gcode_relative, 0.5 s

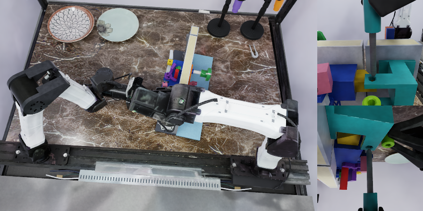R 182 -39 242, 70 8 -71, -11 99 0, 12. L 196 -6 146, -15 -99 0, -99 15 0, 15. Camera -156 -26 926, 39 1 -92, 6 -100 2

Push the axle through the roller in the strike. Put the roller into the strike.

T1 G91 G1 X0.0 Y0.0 Z0.0 A0.0 B0.0 C0.0 S0.2
T2 G91 G1 X-0.1 Y0.5 Z-1.6 A0.0 B0.4 C-0.5 S0.0
